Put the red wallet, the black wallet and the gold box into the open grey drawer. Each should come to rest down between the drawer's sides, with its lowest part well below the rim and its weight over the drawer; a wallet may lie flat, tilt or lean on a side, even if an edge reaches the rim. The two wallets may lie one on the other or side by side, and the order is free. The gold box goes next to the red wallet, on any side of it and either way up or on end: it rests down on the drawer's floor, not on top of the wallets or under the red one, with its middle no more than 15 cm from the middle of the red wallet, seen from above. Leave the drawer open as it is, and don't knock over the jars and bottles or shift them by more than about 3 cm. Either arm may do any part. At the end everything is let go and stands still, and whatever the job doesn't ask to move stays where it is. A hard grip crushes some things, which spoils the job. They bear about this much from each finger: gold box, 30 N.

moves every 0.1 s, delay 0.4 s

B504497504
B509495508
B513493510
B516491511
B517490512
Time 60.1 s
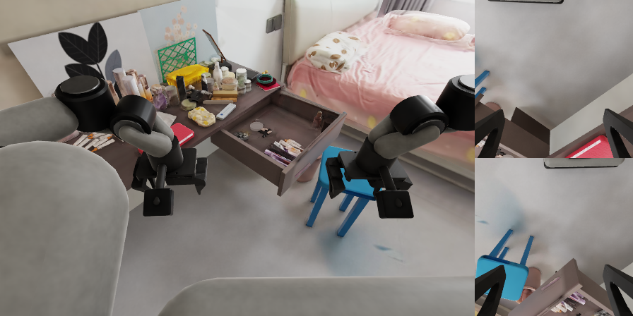C546 R560601324500600499400500502089e620537267 L467600327500600502400500496089e408538267

B517490512
B517490512
B517490512
B517490512
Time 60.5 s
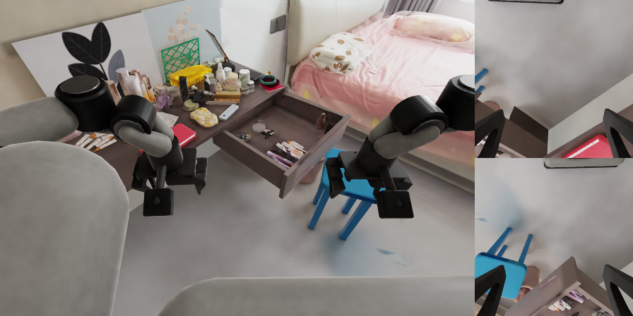C546 R560604322500600499400500501089e622540265 L468603324500600502400500495089e409541262

B517490512
B517490512
B517491512
B517491512
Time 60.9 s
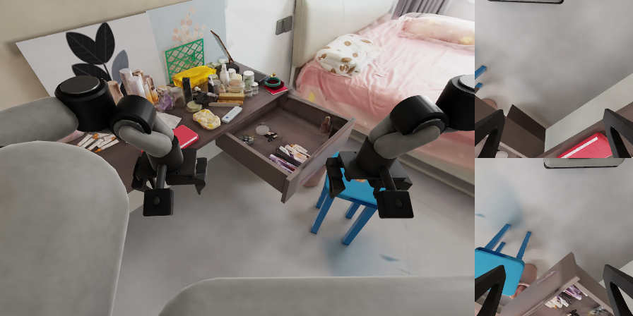C546 R561604318500600499400500501089e622540260 L468604319500600502400500495089e409541258

B517491512
B517490512
B517490512
B517490512
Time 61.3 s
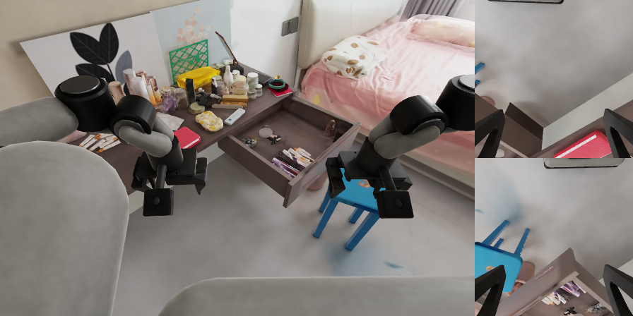C546 R560605323500600499400500500089e622541266 L468605324500600502400500494089e409542262

B517490512
B517490512
B517490512
B517490512
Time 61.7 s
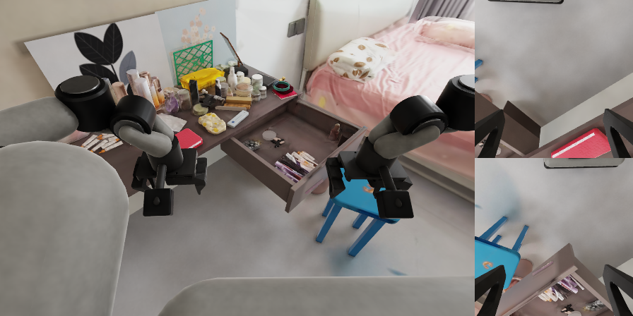C546 R563603323500600499400500501089e624539265 L471602324500600502400500495089e411540263

B517490512
B517490512
B517490512
B517490512
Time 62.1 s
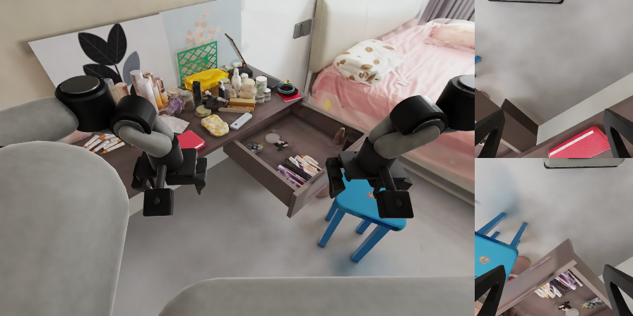C546 R563604324500600499400500500089e625540267 L471603325500600502400500494089e412541263

B517490512
B517490512
B517490512
B517490512
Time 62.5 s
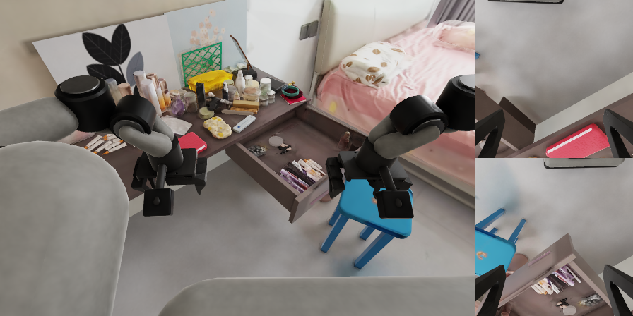C546 R561604324500600499400500501089e622540266 L468604326500600502400500495089e409541265

B517490512
B517490512
B517490512
B517490512
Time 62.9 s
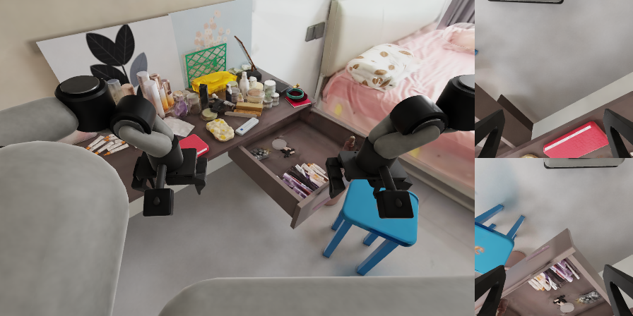C546 R560603321500600499400500500089e622538264 L468602322500600502400500494089e409540260

B517490512
B517490512
B517490512
B516490512
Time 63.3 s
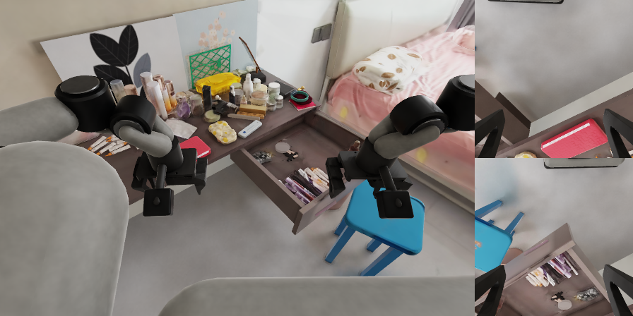C547 R561607327500600499400500499089e623543270 L468606327500600502400500493089e410544264

B516490512
B516490512
B517490512
B517490512
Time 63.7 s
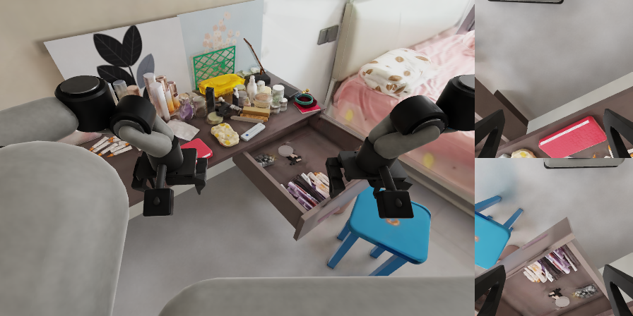C547 R560606323500600499400500500089e621541266 L467605324500600502400500494089e409543262

B517490512
B517490512
B517490512
B517490512
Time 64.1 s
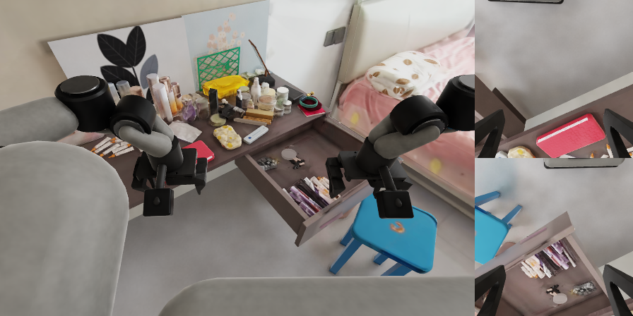C546 R562604324500600499400500501089e623540267 L470604326500600502400500495089e410541264

B517490512
B517490512
B517490512
B517490512
